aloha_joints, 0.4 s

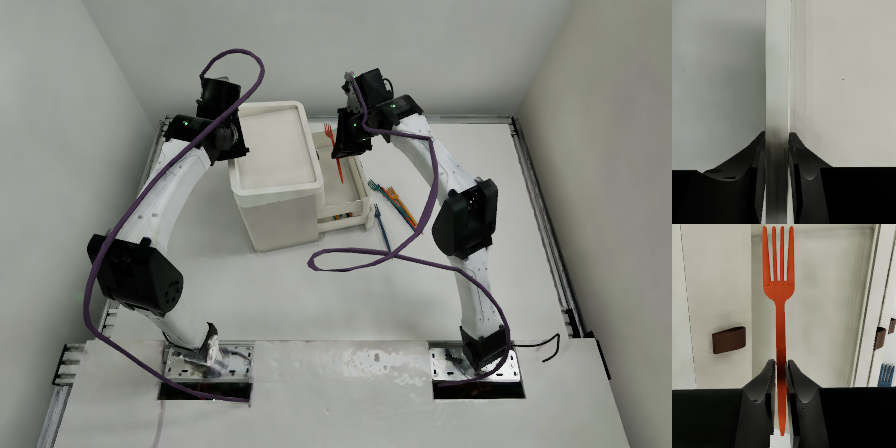R joints 29 128 131 -53 -14 24, 460 10 202, 41 50 -76, 27 -87 -42, 6. L joints -14 94 96 -50 -20 -20, 415 254 262, 69 18 -70, 25 -97 0, 15. Camera -175 12 950, 50 0 -87, 1 -100 0
[-0.244, 1.635, 1.675, -0.877, -0.357, -0.353, 0.17, 0.503, 2.241, 2.283, -0.922, -0.249, 0.414, 0.07]

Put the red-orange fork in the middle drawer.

[-0.243, 1.654, 1.686, -0.894, -0.350, -0.361, 0.00, 0.552, 2.266, 2.091, -0.710, -0.180, 0.485, 0.00]
